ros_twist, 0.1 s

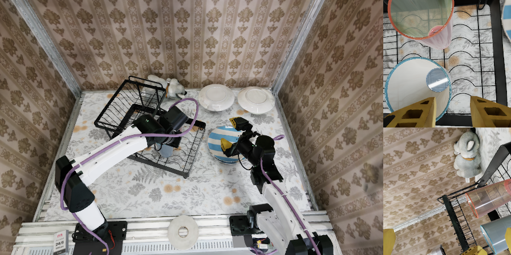R 310 -205 229, 85 50 -17, -32 23 -92, 97. L 305 17 205, 49 -12 -86, -36 -93 -7, 30. Camera -136 -34 924, 56 -3 -83, -4 -100 1

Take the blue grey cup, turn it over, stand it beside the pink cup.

right_twist: {linear: {x: 0.000, y: 0.000, z: 0.000}, angular: {x: 0.00, y: 0.00, z: 0.00}}
right_gripper: {position: 0.097}
left_twist: {linear: {x: -0.100, y: 0.021, z: 0.015}, angular: {x: 0.01, y: -0.01, z: -0.04}}
left_gripper: {position: 0.030}
